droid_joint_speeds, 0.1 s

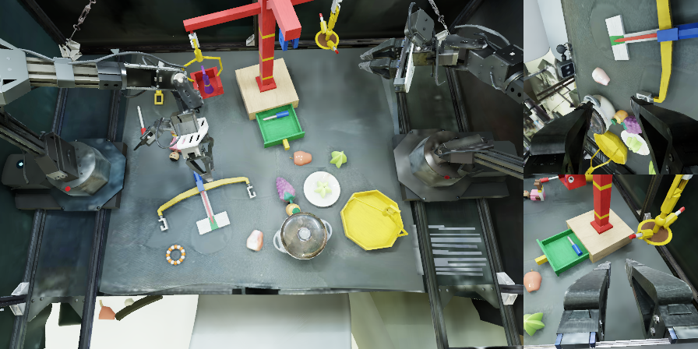R joints -77 -38 61 75 50 -104, 202 -253 219, 31 84 -44, 95 -31 8, 15. L joints 18 2 28 -45 70 -148, -39 116 146, -66 -16 -74, 74 4 -67, 39. Camera -257 -3 828, 29 0 -96, -2 -100 0

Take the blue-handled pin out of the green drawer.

[0.67, 0.14, -0.13, -1.00, -0.52, 0.84, 0.78, -0.24, 0.08, -0.12, 0.51, 0.02, 0.05, 0.38]
